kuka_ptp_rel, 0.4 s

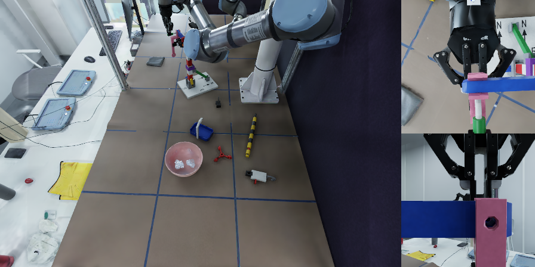R joints 28 -62 80 8 51 23, 596 -132 281, 87 49 1, 49 -87 1, 12. L joints -46 -179 -55 -73 -120 -264, 614 -121 361, 1 -1 -100, -48 87 -1, 13. Camera 360 1117 1016, 3 -58 -82, -100 -4 -2

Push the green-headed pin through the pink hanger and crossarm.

R: PTP_REL {A1 0.00, A2 0.00, A3 0.00, A4 0.12, A5 -0.01, A6 0.00}
R: GRIP(0.0)
L: PTP_REL {A1 0.48, A2 0.02, A3 -0.60, A4 0.33, A5 0.46, A6 -0.49}
L: GRIP(0.0)
